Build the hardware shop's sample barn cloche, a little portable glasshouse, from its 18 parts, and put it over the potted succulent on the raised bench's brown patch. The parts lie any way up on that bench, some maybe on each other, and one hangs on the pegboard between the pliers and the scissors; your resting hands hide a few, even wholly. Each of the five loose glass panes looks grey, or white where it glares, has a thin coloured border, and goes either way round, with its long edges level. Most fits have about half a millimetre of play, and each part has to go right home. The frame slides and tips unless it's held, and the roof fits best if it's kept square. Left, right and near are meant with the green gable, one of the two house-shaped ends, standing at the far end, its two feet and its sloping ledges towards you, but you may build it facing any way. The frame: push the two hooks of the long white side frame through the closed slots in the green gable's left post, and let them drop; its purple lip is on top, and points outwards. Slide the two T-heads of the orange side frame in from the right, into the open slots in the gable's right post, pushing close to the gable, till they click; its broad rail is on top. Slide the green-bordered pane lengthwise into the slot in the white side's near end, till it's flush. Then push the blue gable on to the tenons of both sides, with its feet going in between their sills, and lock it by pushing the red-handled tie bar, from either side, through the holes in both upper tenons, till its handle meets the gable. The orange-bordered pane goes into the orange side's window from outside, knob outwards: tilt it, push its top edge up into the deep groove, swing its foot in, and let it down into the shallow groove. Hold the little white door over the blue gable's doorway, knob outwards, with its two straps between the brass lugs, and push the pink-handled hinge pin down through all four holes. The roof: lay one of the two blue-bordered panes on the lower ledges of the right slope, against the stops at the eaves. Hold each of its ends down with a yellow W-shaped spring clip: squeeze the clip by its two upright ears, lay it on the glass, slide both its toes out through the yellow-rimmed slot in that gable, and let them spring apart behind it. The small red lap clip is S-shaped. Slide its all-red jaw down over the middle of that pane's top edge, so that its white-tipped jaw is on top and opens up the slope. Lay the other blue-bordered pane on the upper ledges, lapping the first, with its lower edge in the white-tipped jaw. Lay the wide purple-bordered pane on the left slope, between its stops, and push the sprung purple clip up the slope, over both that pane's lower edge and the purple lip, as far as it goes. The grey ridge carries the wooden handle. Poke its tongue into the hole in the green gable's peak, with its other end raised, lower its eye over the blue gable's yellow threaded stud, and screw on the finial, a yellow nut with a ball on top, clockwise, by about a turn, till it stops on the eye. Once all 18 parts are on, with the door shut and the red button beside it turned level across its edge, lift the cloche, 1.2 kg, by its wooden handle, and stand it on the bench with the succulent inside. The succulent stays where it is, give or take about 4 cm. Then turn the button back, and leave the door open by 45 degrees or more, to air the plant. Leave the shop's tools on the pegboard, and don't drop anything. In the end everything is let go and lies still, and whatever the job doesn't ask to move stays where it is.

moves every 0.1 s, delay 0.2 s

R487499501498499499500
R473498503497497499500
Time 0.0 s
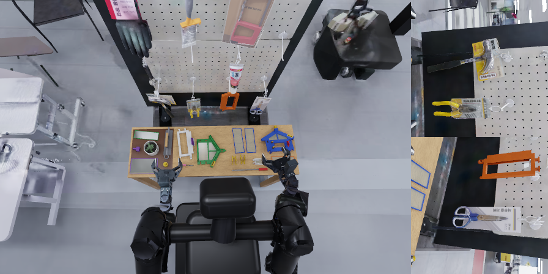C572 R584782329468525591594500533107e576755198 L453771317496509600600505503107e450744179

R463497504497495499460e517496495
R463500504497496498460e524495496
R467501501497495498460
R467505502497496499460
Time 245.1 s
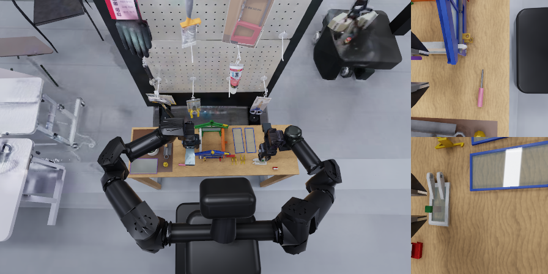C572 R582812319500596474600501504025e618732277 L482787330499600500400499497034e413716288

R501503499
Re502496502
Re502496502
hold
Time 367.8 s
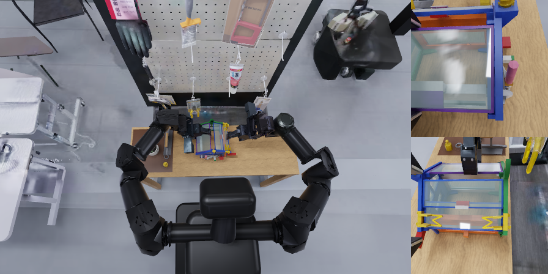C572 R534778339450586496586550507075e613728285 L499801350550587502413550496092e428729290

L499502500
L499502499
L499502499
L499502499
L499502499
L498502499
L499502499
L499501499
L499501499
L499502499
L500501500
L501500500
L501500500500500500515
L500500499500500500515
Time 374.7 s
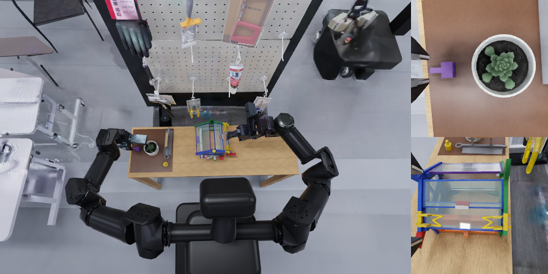C572 R534778339450586496586550507075e613728285 L393809337500600501494501400024e392721257

L500509498
L500507499
L501508500
L502509499
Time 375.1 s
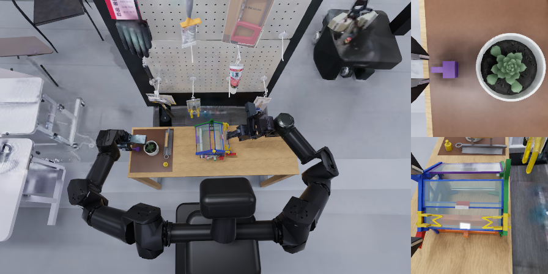C572 R534778339450586496586550507075e613728285 L392812337500600501495501400024e393723257

L502509499
L502509499
L502507499
L502504499
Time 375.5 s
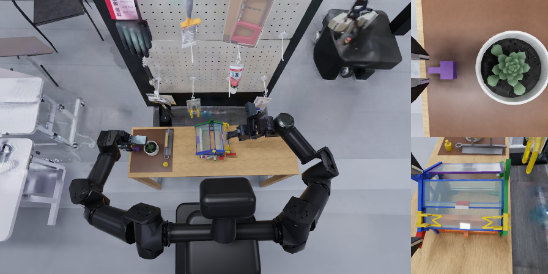C572 R534778339450586496586550507075e613728285 L392815337500600501495501400024e394724258

L502502500
L502501500
L502501499
L502501499
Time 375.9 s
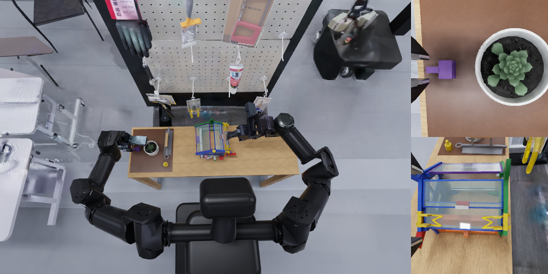C572 R534778339450586496586550507075e613728285 L392816337500600501495501400024e394725258

L502501500
L502501500
L502501500
L502501500
L502501500
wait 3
L501506499499499500500
L501510499
L501509499
L499507500
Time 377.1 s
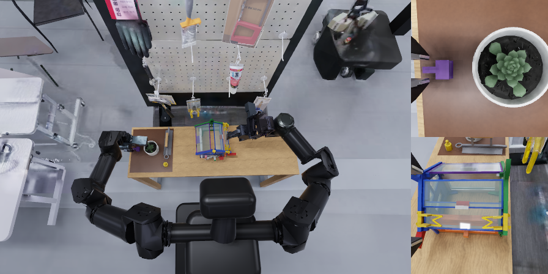C572 R534778339450586496586550507075e613728285 L393818337500600500496500400024e395725259

L500507500
L500507500
L500507500
L500507500
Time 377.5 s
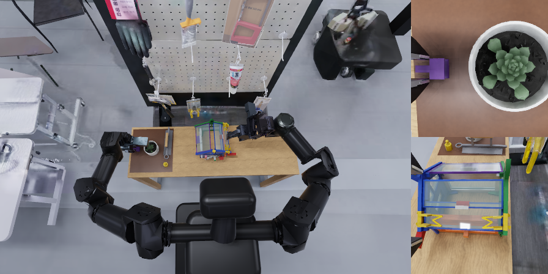C572 R534778339450586496586550507075e613728285 L393821337500600500496500400024e396727260

L500506500
L500503500
hold
L499500501500500500476
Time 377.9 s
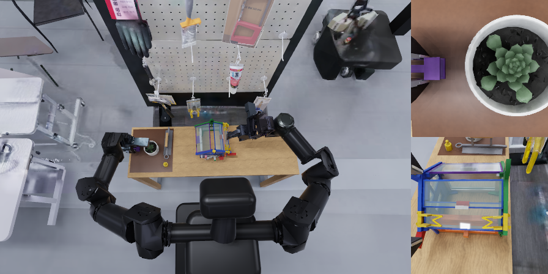C572 R534778339450586496586550507075e613728285 L393823336500600500496500400024e397728260

L499500501500500500476
L500500500500500500487
L500500500500500500491
L500500500500500500491
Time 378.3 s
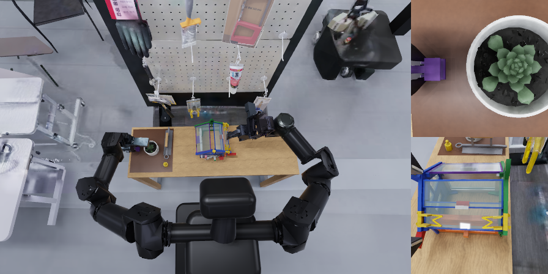C572 R534778339450586496586550507075e613728285 L393823337500600500496500400009e397728260

L500500500500500500491
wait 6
R497492503504500501500 L501488500
R495484507508500501500 L501477500
R496484508508499501500 L503470501
R496489507508498502500 L507471500501499499491
R495493508510496502460 L512470501501500497491
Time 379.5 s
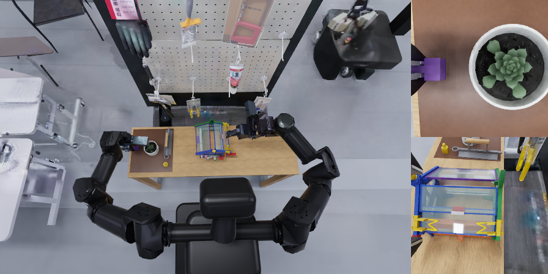C572 R533773341449586503585551511075e614728284 L393816337500600499496499400009e395725259

R495496508511494502460 L515468501500500497491
R495497506507496501460 L511477501
R495498507508495501475 L518482503501500497491
R493498510512493502487 L526482501500499495491
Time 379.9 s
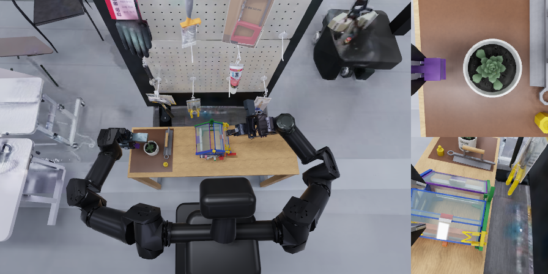C572 R530771344445583512582551525029e614728284 L399804337504600500497500400009e391721256

R494498508509495502500 L522485502500499496491
R495498506508495502500 L524491502500499496491
R495499507509494501500 L532494502500499494491
R494498508510493501500 L538495502500500493491
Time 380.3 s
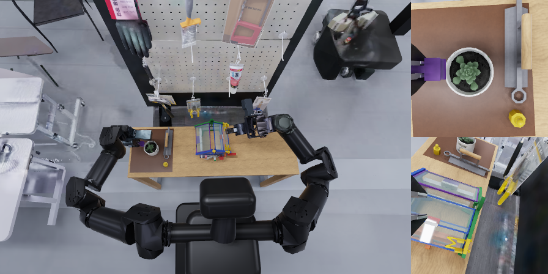C572 R528771348442579518579549538021e613729285 L408799338509600500499500400009e391720256

R495498505506496501500 L521497501500500496491
R496499504505496501500 L522498501500500496491
R495500507508493501500 L530497501500499494491
R494499508509492501500 L539497501500499493491
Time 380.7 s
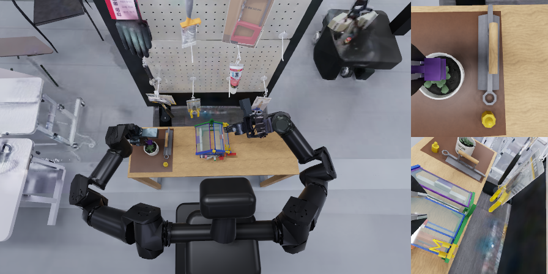C572 R526771350439576522574546549021e612730285 L419798339516599500499501400009e393723258

R496498505505496500500 L523498501500499496491e507511502
R497498504505495499500 L524499501500500496491e508512502
R495499506507492500500 L530500501499499494491
R494499507508491499500 L538500501499499493491
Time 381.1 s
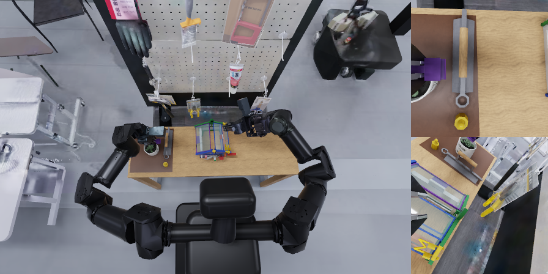C572 R524770353436573523569541560021e611729286 L431797341524597501500501400009e396726259

R496500504505494499500 L523500501500499496491
R496500504504494499500 L523500501501499496491
R495501506505491498500 L530501501500498494491
R494500507506490498500 L538502500499500493491
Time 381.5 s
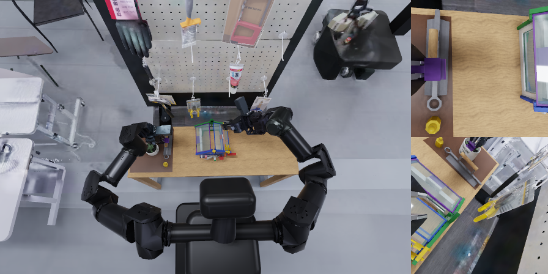C572 R522770355434572523562535570021e611727287 L443797342531595502502501400009e400731261

R497500504504494498500 L523501501500500496491
R498502504503493497500 L522502502500499496491
R496501506504490497500 L530503502500498494491
R495500507505490497500 L534503501499499493491
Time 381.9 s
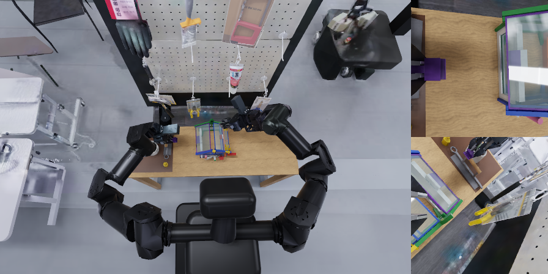C572 R520770358433572518552527581021e609724291 L457798343539592502503501400009e405735264

R495502507506487496500 L529507500499499494491
R494503508506485494500 L527512501500499495491
R494502509506484493500 L523518500499499496491
R494502510507484494500 L518521499499499497491
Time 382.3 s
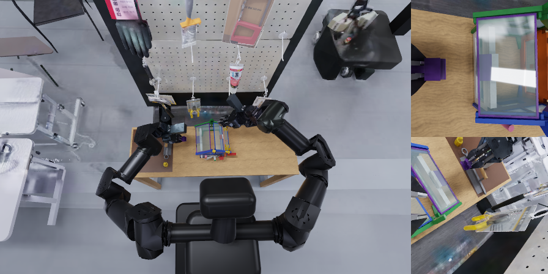C572 R518770360434574513538519591021e607720295 L468801344546589503504501400009e409739265

R495503510507484494500e487491511 L513519499
R495504509506484494500 L511516498499500498491
R494505509505485493500 L512511499
R496507510505485491500 L513509499
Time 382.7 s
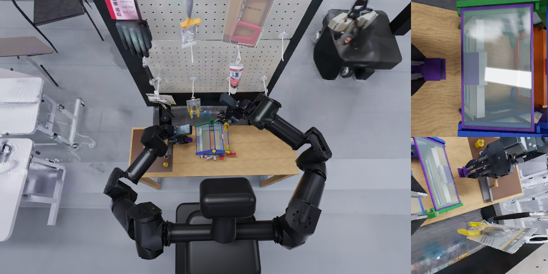C572 R515771365439579503513506599021e601714300 L475808345550587502505500400009e415743267

R496508508503488492500 L509504500
R497509506502492493500 L502501501
R498510505501495494500 L498500501
R497509503500496495500
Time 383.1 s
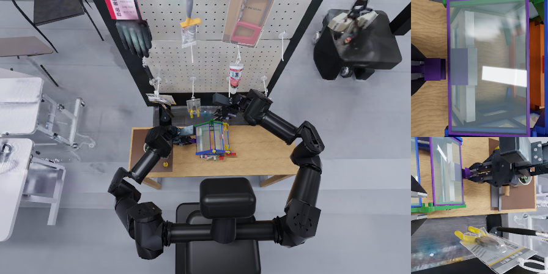C572 R513774367446584498498500600021e595712304 L478810344550587502504500400009e417744267

R497508502500497497500
R497507501
R498508501
R497508500
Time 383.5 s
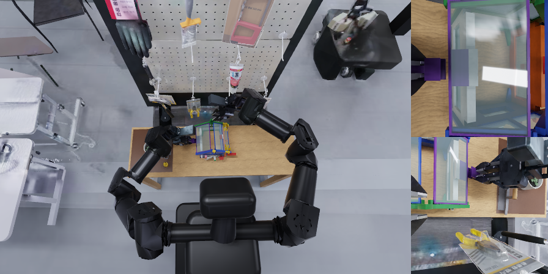C572 R511777368450586497494500600021e590711305 L478810344550587502504500400009e417744267

R497508499
R498506499
R500504500
R500503500
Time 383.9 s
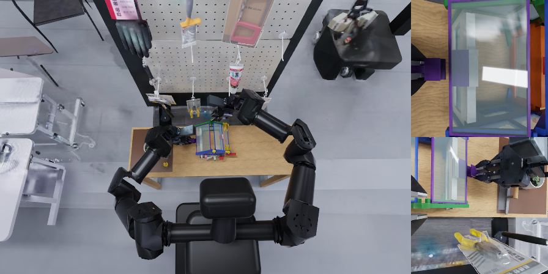C572 R510779368450586496494500600021e589712306 L478810344550587502505500400009e417744267

R500502500
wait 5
R498506499
R495510499
R495509499
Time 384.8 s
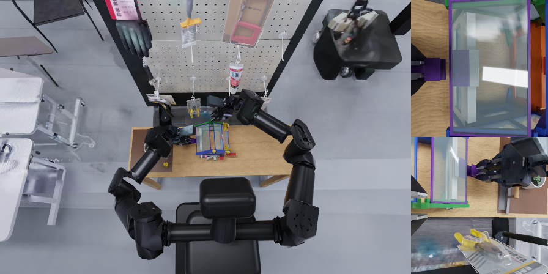C572 R510780368450587497494500600021e588713306 L478810344550587502505500400009e417744267

R497507500
R497507500
R497507500
R497506500
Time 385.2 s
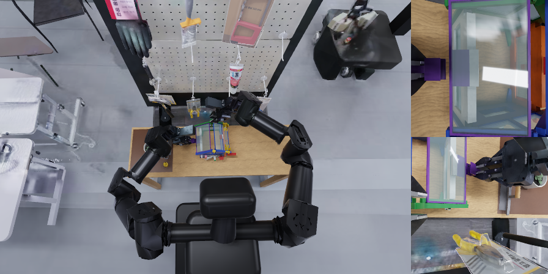C572 R508783368450587497494500600021e586714306 L478810344550587502505500400009e417744267

R497506500
R497506499
R498504500
hold
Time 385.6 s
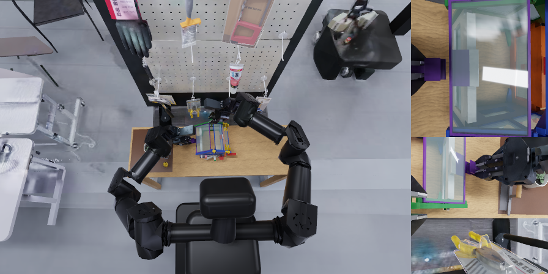C572 R507786368450587496493500600021e585715306 L478810344550587502505500400009e417744267

R500500500500500500479
R500500500500500500479
R500500500500500500490
R500500500500500500493
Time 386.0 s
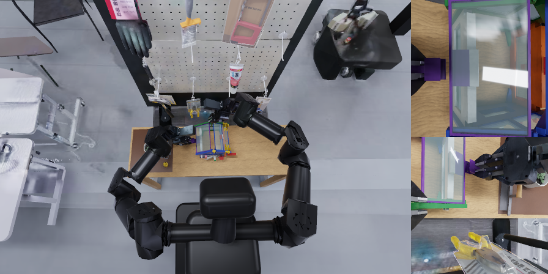C572 R506786368450587496493500600008e584715305 L478810344550587502505500400009e417744267

R500500500500500500493
R500500500500500500493
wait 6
L502499500500499499491
L503499501
L505498501500500498491
L507497501
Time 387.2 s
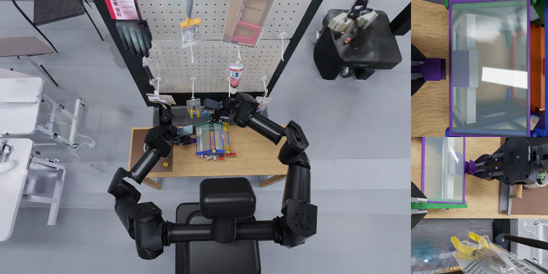C572 R506786368450587496493500600008e584715305 L478810345550586503506500400009e417744267

L508496501
R500501499 L508496500
R499501499 L508495500
L508496500
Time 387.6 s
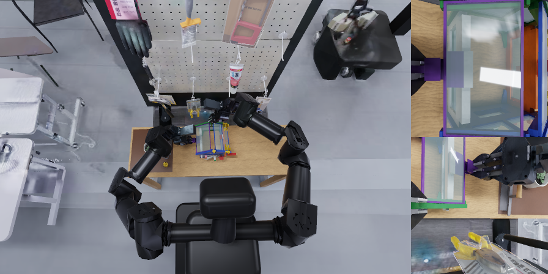C572 R506786368450587496493500600008e584715305 L481809345551586503506500400009e418745267

R499501499 L510495501
R499501498 L510494501501501498491
R499502498 L510494501
R499502498 L511493501
